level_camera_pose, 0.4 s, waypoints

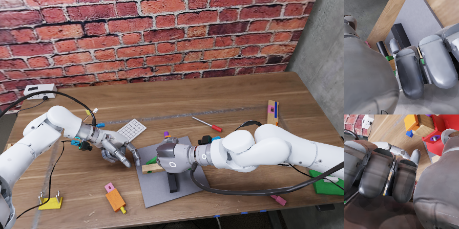R -6 679 423, -14 52 84, 99 1 16, 39, tips -60 -141 232, -57 -188 232, -26 -147 133, -5 -150 127, 11 -158 120. L -138 727 391, 44 33 -84, 31 81 49, 56, tips -80 135 218, -79 203 218, -34 149 119, -14 153 120, 4 157 115. Camera 873, 0 76 65, 100 0 0
R498670356486552584599501516039t500500500i500500500m500500500r500500500l500500500 L466682348544533416531581549056t500500500i500500500m500500500r500500500l500500500

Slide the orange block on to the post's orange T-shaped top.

R499670356486552584599501516042i500501500 L460689344528563428545557568059t500501500
